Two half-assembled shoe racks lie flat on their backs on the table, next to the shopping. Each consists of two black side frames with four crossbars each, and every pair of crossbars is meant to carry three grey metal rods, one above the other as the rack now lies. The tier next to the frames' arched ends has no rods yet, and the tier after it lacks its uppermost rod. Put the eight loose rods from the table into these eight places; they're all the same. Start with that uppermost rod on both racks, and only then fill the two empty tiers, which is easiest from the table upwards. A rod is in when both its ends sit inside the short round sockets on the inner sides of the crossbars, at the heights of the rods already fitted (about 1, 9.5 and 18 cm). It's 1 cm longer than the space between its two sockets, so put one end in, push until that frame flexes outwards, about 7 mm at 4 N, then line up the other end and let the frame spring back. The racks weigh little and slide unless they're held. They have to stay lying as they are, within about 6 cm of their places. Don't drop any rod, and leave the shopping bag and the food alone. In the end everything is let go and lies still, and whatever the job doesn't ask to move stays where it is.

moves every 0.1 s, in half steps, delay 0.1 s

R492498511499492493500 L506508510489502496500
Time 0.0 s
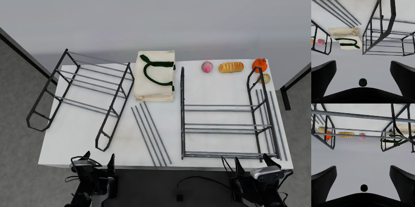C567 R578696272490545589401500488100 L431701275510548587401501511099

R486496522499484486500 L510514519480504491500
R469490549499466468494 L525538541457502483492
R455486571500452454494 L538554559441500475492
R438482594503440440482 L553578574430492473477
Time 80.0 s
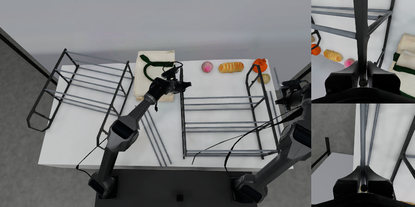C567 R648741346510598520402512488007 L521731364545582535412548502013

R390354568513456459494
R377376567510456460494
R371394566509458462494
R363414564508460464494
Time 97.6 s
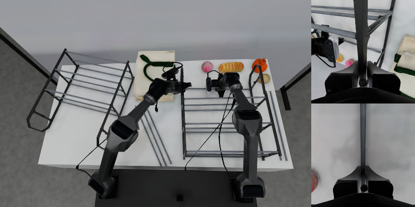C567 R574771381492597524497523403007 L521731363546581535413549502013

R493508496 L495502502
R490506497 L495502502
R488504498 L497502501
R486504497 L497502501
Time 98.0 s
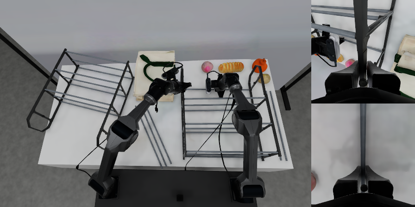C567 R573771381492597523497523403007 L521731363546581535413549502013

R483504498 L500500500
R479504497 L500500500500500500490
R480504498
R480502498
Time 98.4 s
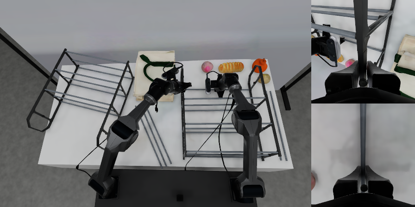C567 R573771381493597523497523403007 L521731363546581535413549502013

R480502498
R480502498
R480502498
R480502498
R481502497
R483502498
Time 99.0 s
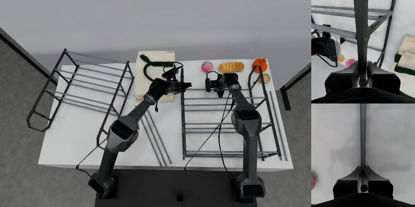C567 R573771381493597524497523403007 L521731363546581535413549503013

R488502498
R488502498
R488502498
R489502499
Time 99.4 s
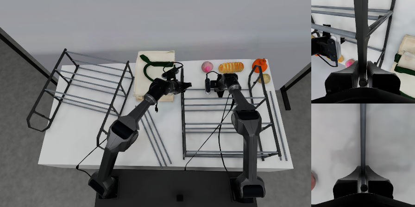C567 R573772381494597524497524403007 L521731363546581535413549503013

R489502499
R489502499
R492502498
R492502498
R492502498
R492502498
R494502499
R494500499
R496500498
R496500498
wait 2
R499500497
R500500496
R501502494498496499494
R500502491498494499494
R499502493
R500504496498496499494
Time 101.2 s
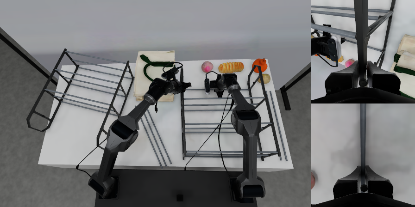C567 R572772381494597524498524403007 L521731363546582535413548502013

R501504498499498497494
R502506501499500497494
R501506503
R501508503498500495494
R504508502
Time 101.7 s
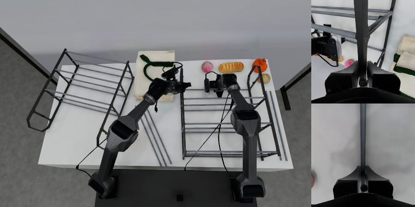C567 R572772381494597524498524403007 L521731363546582535412548502013

R504508500 L504500500
R503506499 L504500500
R504502497498500499494 L504500500
R504502497 L504500500
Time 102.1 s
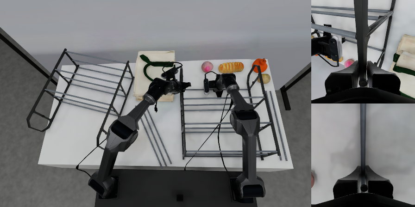C567 R572772381495597524498524403007 L521731363546582535412548502013

R502500496499500502494 L504498500
R504500497 L504500500
R504500497 L504500500
R505500496 L504500500
R505500496 L504500500
R505502496 L504500500
R504500497 L504500500
L504500500
L504500500
L504500500
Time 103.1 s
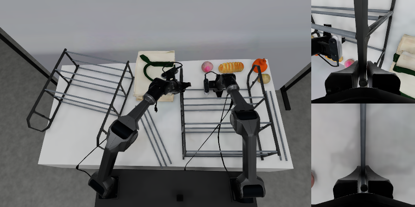C567 R572772381495597524498524403007 L521731363546582535412548502013

L504500500
L504500500
L504498500
L504500500
R504500500 L504500502
R507500499 L502502501
R509500500 L501502503500500500490
R511500501501498498494 L499502502
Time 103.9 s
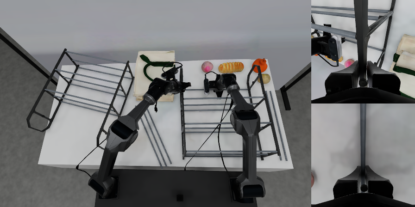C567 R572772381494597524499524403007 L521731363546582535412548502013

R511500501
R511500501
R511500501
R511500501
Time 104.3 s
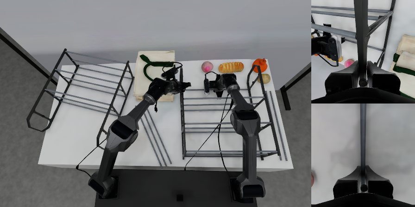C567 R572772381494597524499524403007 L521731363546582535412548502013

R510500503
R510500503
R511500504
R510502503
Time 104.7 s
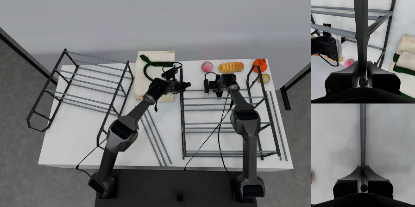C567 R571772380493597523500523403007 L521731363546582535412548502013

R508502502
R508502502
R506500501
R506500501
R506502501
R506500501
R506500501
R505502503
R505502503
R504500502
R504500502
R504500502
R504500502
R504500502
R504500502
R504500502
hold
R499498502 L502502501
R494498503 L504500502
R489498503 L504500500
R486496504499502502494 L504500500
R486496504 L504500500
R487496502 L504500500
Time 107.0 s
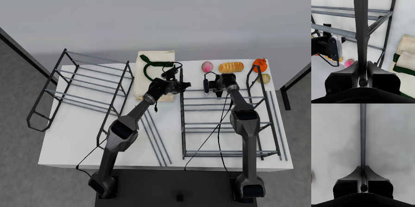C567 R571772380494597523500523403007 L521731363546582535412548502013

R487498502 L504500500
R487498502 L504498500
R487496502 L504500500
R487496502 L504500500
R489498503 L504498500
R489498503 L504498500
R489498503 L504500500
R492498502 L504500500
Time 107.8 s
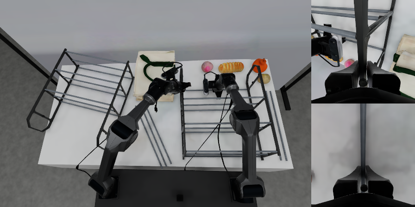C567 R570772380494597522500523403007 L521731363546582535412548502013

R496498503 L504498500
R496498503 L504500500
R496498503 L504500500
R496498503 L504500500
R496498503 L504500500
R496498503 L504498500
L504500500
R499498502502500501519 L504500500
R499498502502500501519 L504500500
R500498500502500501514 L504498500
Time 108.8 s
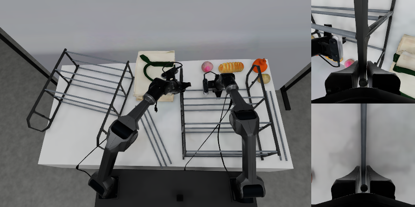C567 R570772381494597524500524403017 L521731363546582535412548502013

R499502493 L504500500
R499502490 L504500500
R499502490 L504500500
R498500492 L504498500
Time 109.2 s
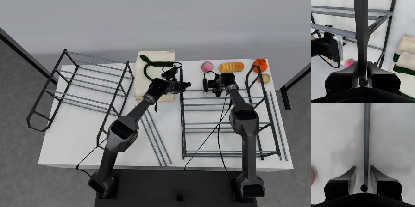C567 R570772382494597524500524403025 L521731363546582535412548502013

R500480491 L504500500
R506462489 L504500500
R528424495501512503500 L504500500
R550398500504524505500 L504498500
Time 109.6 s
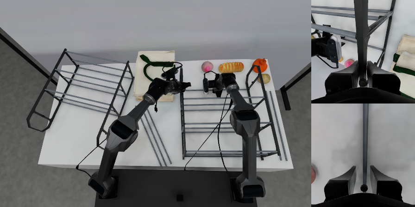C567 R570769381494597525500525403025 L521731363546582535413548502013

R584374505508540511500 L504500500
R606364505509550512500 L504500500
R617362493510554515500 L504500500
R618362480510556515500 L504500500
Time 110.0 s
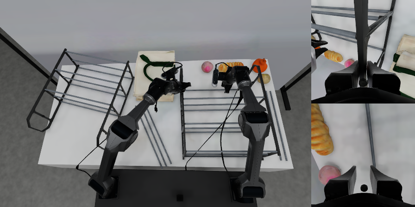C567 R585747382495595531476529407025 L521731363546582535413548502013

R615368456508556515500 L504498500
R612378436503554515500 L504500500
R617396418503556515500 L504500500
R623406412503558515500 L504500500
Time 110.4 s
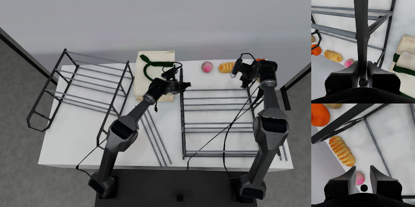C567 R601727376498593536452531418025 L521731363546582535413548502013

R630434411501560514500 L504498500
R633458411500560516500 L504500500
R630504411492560519500 L504500500
R626540411487558520500 L504500500
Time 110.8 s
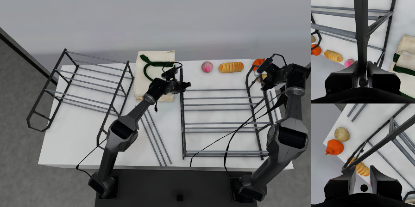C567 R622716362503593538426528438025 L521731363546582535413548502013

R614580412480556523500 L504500500
R605604411478556524500 L504498500
R592628411473556524500 L504500500
R584640413473554524500 L504500500
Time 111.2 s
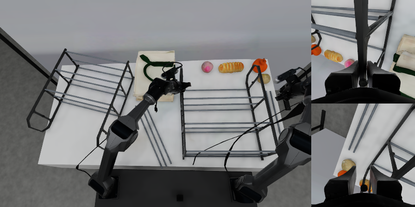C567 R642729346502597525407511466025 L521731363546582535413548502013

R558648418473552517500 L504500500
R539652421469550511500 L504500500
R510640432470540504500 L504498500
R491624445473532499500 L504498500
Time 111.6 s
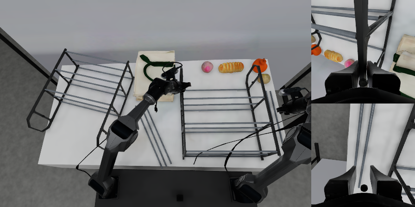C567 R648750334497599511401499489025 L521731363546582535413548502013

R490592465481520497500 L504500500
R491566479489512496500 L504500500
R498538492495504497500 L504500500
R500520496 L504500500
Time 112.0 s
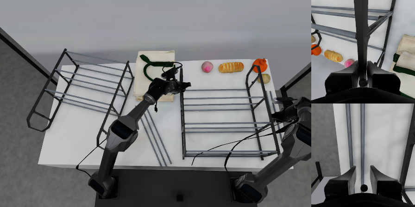C567 R646764327498600501400498501025 L521731363546582535413548502013

R503512499 L504500500
R503510499 L504500500
R501510498 L504498500
R501508498 L504500500
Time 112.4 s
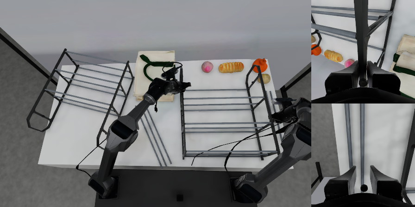C567 R646765327498600501400498501025 L521731363546582535413548502013

R501506498 L504500500
R501504498 L504500500
L504500500
L504500500
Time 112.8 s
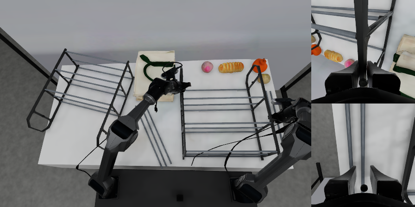C567 R646765327499600500400499501025 L521731363546582535413548502013

L504498500
L504500500
L504500500
R500512500 L504500500
R500524500 L504498500
R500532500 L504500500
R500536500 L504500500
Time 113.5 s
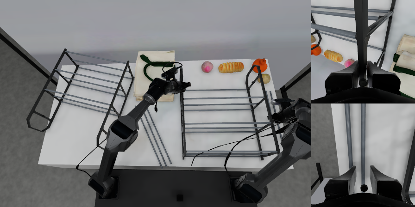C567 R646768327499600500400499501025 L521731363546582535413548502013

R500528500 L504500500
R502520501 L504500500
R502512501 L504500500
R502510501 L504498500
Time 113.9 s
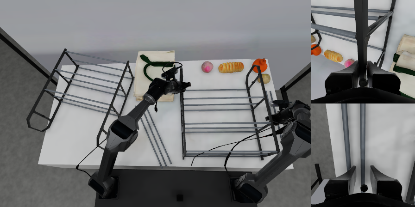C567 R646772327499600500400499501025 L521731363546582535413548502013

R502506501 L504500500
R502506501 L504500500
R500504500501500498475 L504500500
R500504500501500498475 L504500500
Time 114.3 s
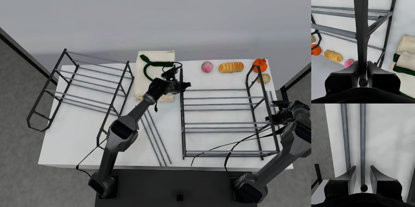C567 R647773327500600501400500501012 L521731363546582535413548502013

R499504497500500500489 L504500500
R497504496499500502494 L504500500
R497504496499500502494 L504500500
R499504497499500502494 L504500500
R499504497 L504500500
R499504497 L504498500
R499502497 L504500500
R499502497 L504500500
L504500500
L504500500
L504500500
L504500500
L504500500
L504500500
L504500500
L504500500
L504500500
R501482503 L504498500
R501462503 L504500500
R512422516505498498494 L504500500
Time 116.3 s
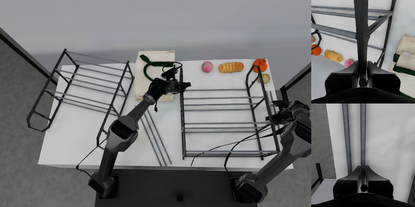C567 R647773327500600501400500501008 L521731363546582535413548502013

R522384530510494494494 L504500500
R532344558520488488494 L504500500
R537320579527484483494 L504500500
R514316587529478477494 L504498500
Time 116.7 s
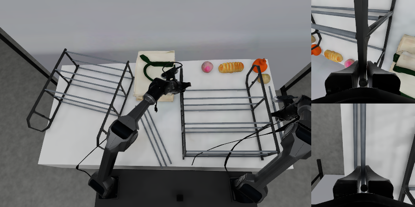C567 R650760332501600503400501496008 L521731363546582535413548502013

R485320590524474472494 L504500500
R443332592520470468494 L504500500
R418342592517466464494 L504500500
R398358590515466460494 L504500500
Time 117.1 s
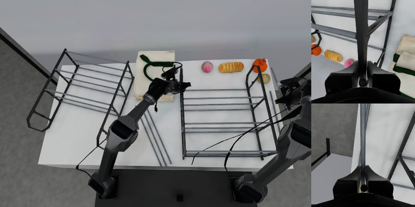C567 R646737346512598515403514482008 L521731363546582535413548502013

R388368589518466459494 L504500500
R375386587518466459494 L504500500
R367398585518464459494 L504500500
R361418584517464461494 L504498500
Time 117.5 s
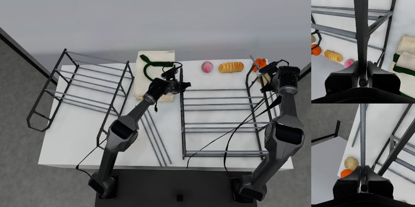C567 R624722362528593524416536459008 L521731363546582535413548502013

R356432581516464463494 L504500500
R353452577516468466494 L504500500
R350470575515470467494 L504500500
R351484574518472471494 L504500500
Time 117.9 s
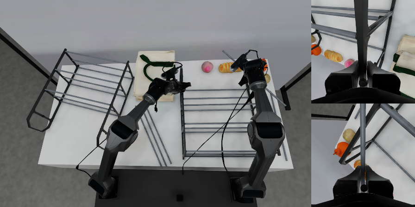C567 R602718373537586534433550445008 L521731363546582535413548502013

R350490575521474475494 L504500500
R364504579522474485494 L504498500
R379512584524474493494 L504498500
R413536594522470501494 L504500500
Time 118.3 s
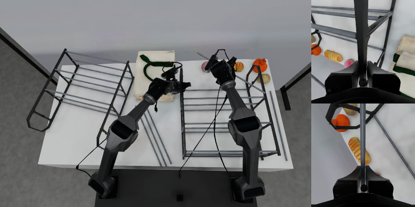C567 R574726386540579546452561436008 L521731363546582535413548502013

R442554603521468507494 L504500500
R480564596520470509494 L504500500
R502568583519476511494 L504500500
R520548552516482509494 L504500500
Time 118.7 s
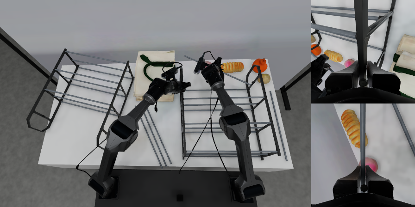C567 R568743399529578555461563432008 L521731363546582535413548502013

R524526527513486505494 L504498500
R513498509512488502494 L504498500
R505478503512488502494 L504500500
R499454511515492501494 L504500500
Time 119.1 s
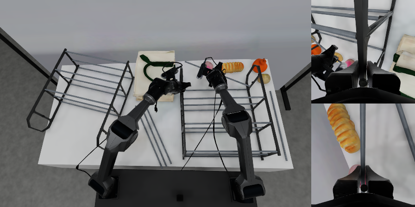C567 R572755398524579556465561429008 L521731363546582535413548502013

R498442517515496501494 L504500500
R498440520515498501494 L504498500
R499442518515500501494 L504498500
R500442516513500500494 L504500500
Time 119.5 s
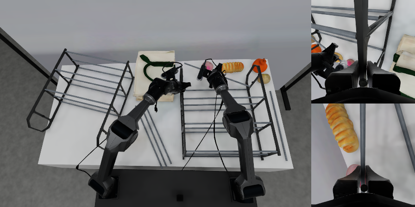C567 R572755398523579557466562429008 L521731363546582535413548502013

R500444516512500502494 L504500500
R499454515512500502494 L504500500
R499470511508500502494 L504500500
R501484507 L504500500
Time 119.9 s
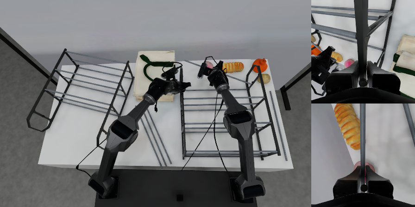C567 R571749400523576561466565432008 L521731363546582535413548502013

R501496503 L504498500
R502498501 L504500500
L504500500
L504498500
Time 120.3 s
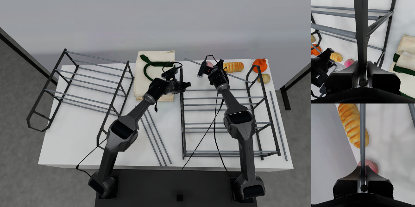C567 R572748401523575562466566433008 L521731363546582535413548502013

L504500500
R501504498 L504500500
R501504498 L504498500
R501504498 L504500500
R501504498 L504500500
L504500500
R501504494 L504500500
R502504492 L504498500
R507504492 L504500500
R510502494499500502494 L504500500
R511498497 L504500500
R510496499501496503494
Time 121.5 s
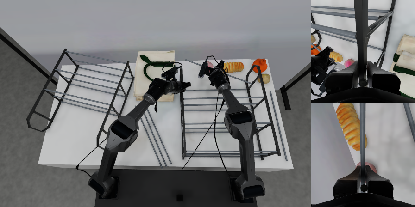C567 R573748400523576561466565432008 L521731363546582535413548502013

R511498497499494502494 L502500501
R512500495497494501494
R511502497496492500494
R509504496496490500494
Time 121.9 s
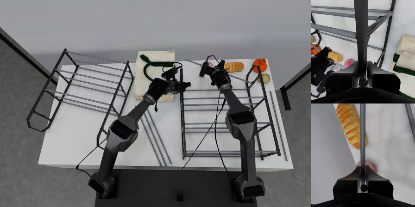C567 R573748399520577561467564430008 L521731363546582535413548502013

R509504496496488500494
R505502496496488500494 L502500501
R505504491494488499494
R506506489493486501494
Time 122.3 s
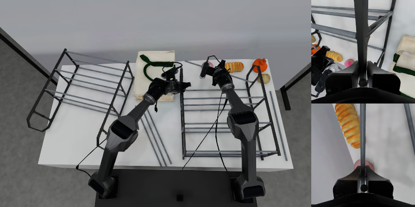C567 R573747398516579559469561427008 L521731363546582535413548502013

R507506483491484500494 L499500502
R508506477489482499494
R510506482492486498494
R512506491495492497494
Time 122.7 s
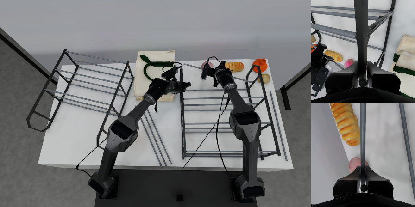C567 R572748395510582556473556422007 L521731363546582535413548502013

R513504498497496496494
R514504499
R514504499
R513504500
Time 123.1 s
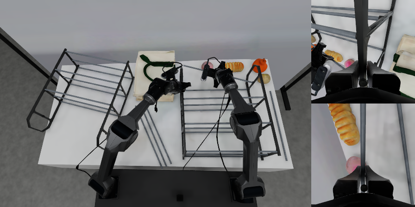C567 R572748395509583555474556421007 L521731363546582535413548502013

R513504500
R511502501
R509502500
R509502500
R509502500
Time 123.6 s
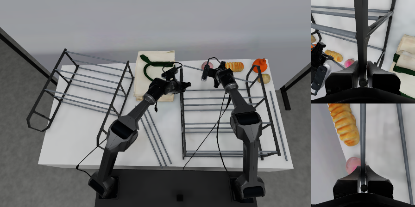C567 R572748395509583555474555421007 L521731363546582535413548502013

R508500502
R508500502
R505498503
R505498503
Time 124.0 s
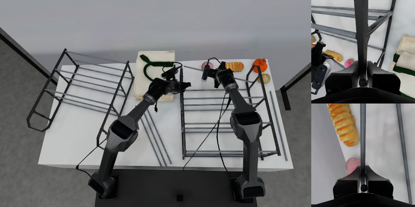C567 R572748395509583555474555421007 L521731363546582535413548502013

hold
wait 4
R500498491497492501494 L499502502
R500500479491486504494
R501500469486480504494 L498502504
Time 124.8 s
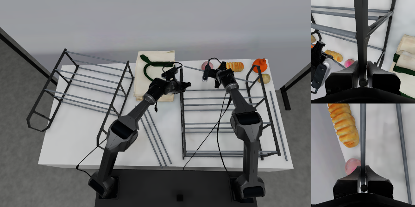C567 R573749394508584554477554419007 L521731363546582535413548502013

R501498464484478505494 L496502503501500503490
R502498462482478504494 L496502503
R505500462481478501494 L495504504
R506502464482480499494 L495504504
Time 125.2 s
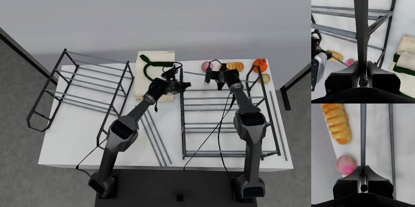C567 R573749389500588547484547413007 L521731363546582535413548502013

R507502465485480499494 L494502503
R507500470488484498494 L494502503
R508500477490488497494 L494504503
R508498486494494499494 L496502503
